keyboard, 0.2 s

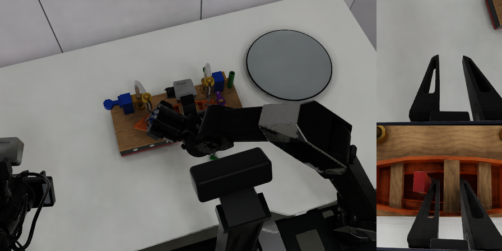R -9 835 444, -18 71 68, 97 0 26, 23. L -286 717 259, -3 71 70, 100 0 5, 29. Camera 902, 0 89 45, 100 0 0

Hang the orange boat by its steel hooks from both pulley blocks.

R> r1 x23
